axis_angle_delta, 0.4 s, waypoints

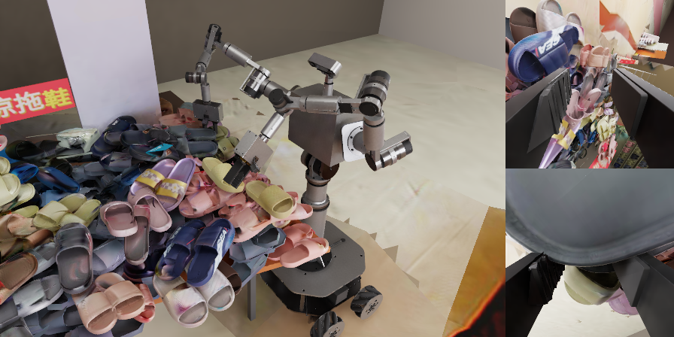R 264 -471 234, -7 -4 -100, 55 -83 0, 48. L 550 214 452, 75 6 -66, 63 25 74, 40. Camera 1066 1092 1197, -46 -68 -56, -83 56 0

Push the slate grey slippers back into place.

right position: 0.2 0.3 -0.2; rotation: 0.04 -0.27 -0.96 0.5; gripper: 4.7
left position: 0.0 -0.1 -0.4; rotation: 0.99 -0.13 -0.05 0.5
